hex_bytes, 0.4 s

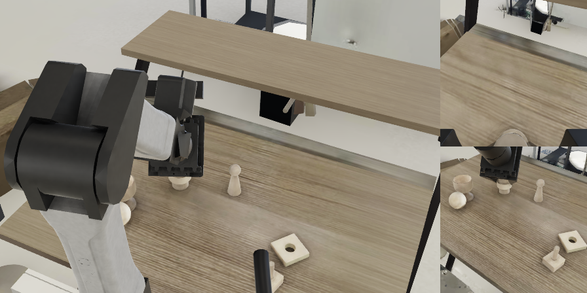R -72 659 713, 1 66 75, 100 1 -2, 36. Camera 696, 0 65 76, 100 0 0

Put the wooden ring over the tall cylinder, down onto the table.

7827F48248057B0805FFF
